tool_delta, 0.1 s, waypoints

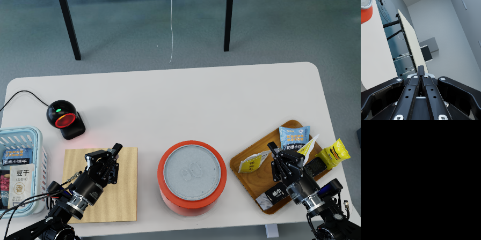R 254 915 312, -46 8 88, 30 -92 24, 0. L -171 907 305, 49 13 86, -37 -86 34, 0. Camera 1068, 0 92 39, 100 0 0

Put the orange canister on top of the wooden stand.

R514463489511503497500 L493462488511500504500
